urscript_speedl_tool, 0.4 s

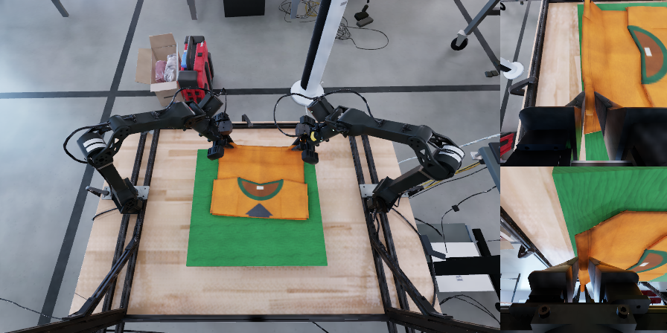R 159 798 453, -59 80 3, -4 1 -100, 12. L -79 802 467, 59 80 -4, -6 -1 -100, 12. Camera 931, -1 91 42, 100 1 0

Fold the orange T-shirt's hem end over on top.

speedl(in_tool([-0.031, 0.025, -0.043, 0.03, 0.01, -0.02]), a=5) # right
rq_move(255) # right
speedl(in_tool([0.034, 0.026, -0.044, 0.02, -0.01, 0.01]), a=5) # left
rq_move(255) # left
